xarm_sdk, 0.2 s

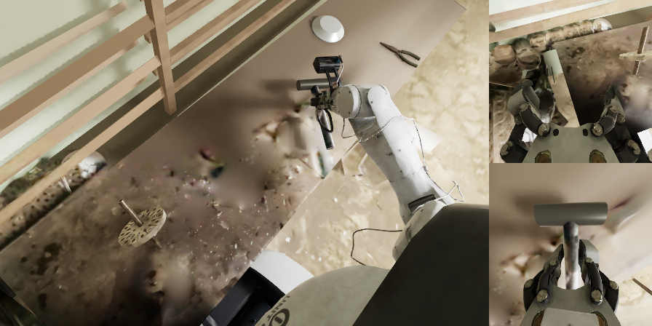R 342 -577 59, 43 -31 -84, -60 -80 -1, 27. L 363 337 165, 81 -23 -54, -27 -96 1, 120. Camera 244 33 856, 14 -34 -93, -72 -67 14
right.set_servo_cartesian([341.9, -576.7, 58.7, -179.6, -32.3, -36.9])
right.set_gripper_position(192)
left.set_servo_cartesian([362.6, 337.4, 165.5, 178.6, -57.2, -14.4])
left.set_gripper_position(850)

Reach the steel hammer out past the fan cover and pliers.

right.set_servo_cartesian([322.0, -594.6, 55.4, -179.7, -31.8, -37.1])
right.set_gripper_position(0)
